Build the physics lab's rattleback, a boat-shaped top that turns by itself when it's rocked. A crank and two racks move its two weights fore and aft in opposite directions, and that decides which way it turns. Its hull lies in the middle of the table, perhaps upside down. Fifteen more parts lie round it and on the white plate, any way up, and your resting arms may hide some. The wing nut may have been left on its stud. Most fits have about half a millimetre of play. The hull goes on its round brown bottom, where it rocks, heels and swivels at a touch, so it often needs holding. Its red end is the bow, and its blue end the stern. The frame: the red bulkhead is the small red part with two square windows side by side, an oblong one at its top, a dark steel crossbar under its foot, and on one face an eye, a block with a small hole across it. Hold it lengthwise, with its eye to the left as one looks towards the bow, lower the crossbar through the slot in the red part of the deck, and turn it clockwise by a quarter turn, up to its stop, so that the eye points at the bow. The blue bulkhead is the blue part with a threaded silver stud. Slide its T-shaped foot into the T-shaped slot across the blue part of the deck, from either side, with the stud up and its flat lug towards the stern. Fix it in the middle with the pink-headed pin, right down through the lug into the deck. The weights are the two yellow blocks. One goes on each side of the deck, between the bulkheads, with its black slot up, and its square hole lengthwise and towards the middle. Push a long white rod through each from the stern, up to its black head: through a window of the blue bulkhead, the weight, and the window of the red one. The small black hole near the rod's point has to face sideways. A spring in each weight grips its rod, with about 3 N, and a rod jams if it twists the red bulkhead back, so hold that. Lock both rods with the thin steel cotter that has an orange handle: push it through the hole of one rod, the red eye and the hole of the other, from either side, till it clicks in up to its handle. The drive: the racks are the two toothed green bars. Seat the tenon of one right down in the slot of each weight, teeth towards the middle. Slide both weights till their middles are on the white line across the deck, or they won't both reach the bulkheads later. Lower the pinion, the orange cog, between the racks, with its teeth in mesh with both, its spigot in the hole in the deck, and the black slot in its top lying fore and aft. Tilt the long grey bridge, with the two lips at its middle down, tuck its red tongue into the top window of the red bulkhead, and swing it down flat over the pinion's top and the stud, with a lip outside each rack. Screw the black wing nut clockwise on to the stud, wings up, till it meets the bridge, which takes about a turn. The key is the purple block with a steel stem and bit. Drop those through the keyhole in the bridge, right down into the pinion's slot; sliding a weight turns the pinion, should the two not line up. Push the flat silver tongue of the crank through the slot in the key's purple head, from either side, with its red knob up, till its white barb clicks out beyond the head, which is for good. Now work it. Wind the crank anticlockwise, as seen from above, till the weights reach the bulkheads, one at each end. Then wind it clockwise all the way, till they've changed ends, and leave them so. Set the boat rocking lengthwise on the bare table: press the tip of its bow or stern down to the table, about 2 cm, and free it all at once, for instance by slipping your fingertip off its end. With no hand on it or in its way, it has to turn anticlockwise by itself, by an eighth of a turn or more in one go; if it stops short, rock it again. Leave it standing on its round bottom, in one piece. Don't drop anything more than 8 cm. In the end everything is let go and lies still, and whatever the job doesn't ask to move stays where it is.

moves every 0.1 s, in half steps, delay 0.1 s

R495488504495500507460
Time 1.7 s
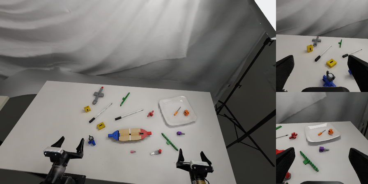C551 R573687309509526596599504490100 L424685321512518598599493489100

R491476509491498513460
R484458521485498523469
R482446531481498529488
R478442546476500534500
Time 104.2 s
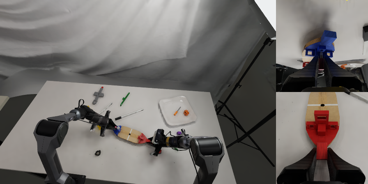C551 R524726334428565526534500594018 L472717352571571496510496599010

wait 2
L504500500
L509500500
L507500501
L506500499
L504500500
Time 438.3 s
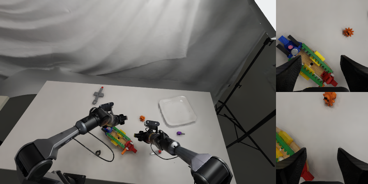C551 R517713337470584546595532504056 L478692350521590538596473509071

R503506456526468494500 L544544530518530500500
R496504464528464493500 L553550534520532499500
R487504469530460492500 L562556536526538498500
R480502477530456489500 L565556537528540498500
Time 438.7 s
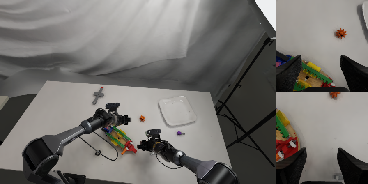C551 R519716329465580549594526524056 L485697355529585544596473489071

R475500481530458492500 L563554534530538498500
R472500480529458495500 L561552533532538498500
R470504475527456496500 L556550528533536499500
R469504468526454494500 L553548525536536500500
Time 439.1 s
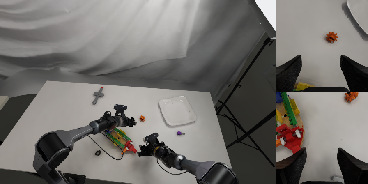C551 R517717326458575552587516547056 L494705361540577549590475465071

R466504463526452494500 L548546521536534500500
R466502459525452497500 L545546518538534501500
R466502454523452497500 L540542514541532502500
R465500452522454500500 L535538512539528503500
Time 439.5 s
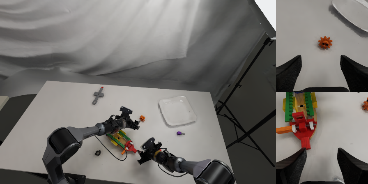C551 R513719321449570550573506568056 L502711364550567555582484445071

R473498462516464501500 L524528508530518501500
R481496476510478502500 L518524509521512501500
R487496486505488502500 L515522508513508500500
R490496489504494503500 L513524509511506499500
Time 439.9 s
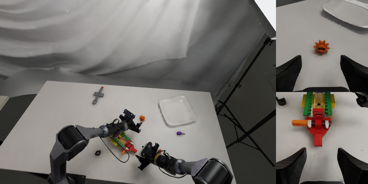C551 R510719317441567546561500579056 L506715366556559559575495434071

R493496490 L513520509509504500500
R494496492 L516516510509504500500
R496496495 L517512512509504500500
R496496497 L518510514510504497500
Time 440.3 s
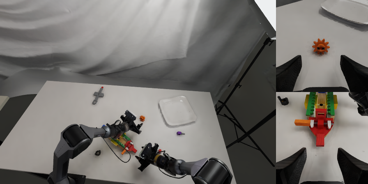C551 R510719316440566545560499580056 L508719367556558559573498432071

L512508512508502498500
L509506509505502497500
L507502505
L506502504
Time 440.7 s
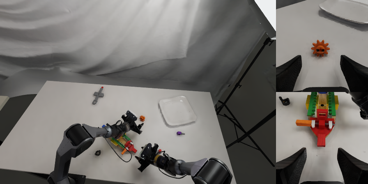C551 R509719315440566545559499581056 L509720368557556560572500431071

L504500505
L504502505
L504500503
hold
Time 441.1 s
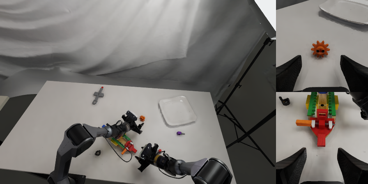C551 R509719315440566545559499581056 L510720368558555560572500431071

hold
hold
hold
L507510514502502499500
L513516527501504497500
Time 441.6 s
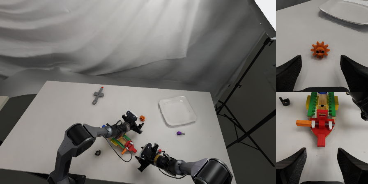C551 R509719315440566545559499581056 L510720369558555560572500431071

L516516528
L514516524
L514514520
L512514516500500500500
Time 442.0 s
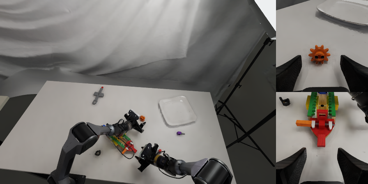C551 R509719315440566545559499581056 L514723372560554559570500429071

L507510510
L504508509
L506508508
L507510510
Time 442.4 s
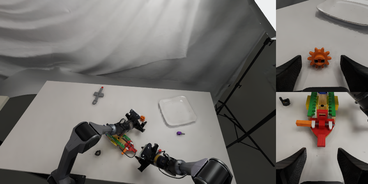C551 R509719315440566545559499581056 L515724374561553559570500429071

L507512510
L504510507
L500508504
L498506501
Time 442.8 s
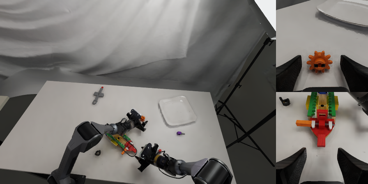C551 R509719315440566545559499581056 L517725376561552560570500429071

L496506500
L496506500
L496506500
L497504499
L497504499
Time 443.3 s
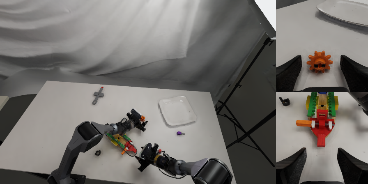C551 R509719315440566545559499581056 L517726376561553559570500429071

hold
hold
hold
L500500500500500500463
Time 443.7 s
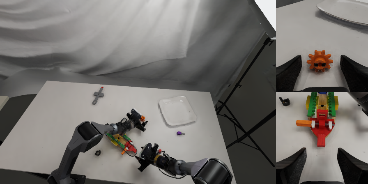C551 R509719315440566545559499581056 L517726375560554559570500429071

L500500500500502500463
L499500498500502500476
L500500500500500500490
L500500500500500500490
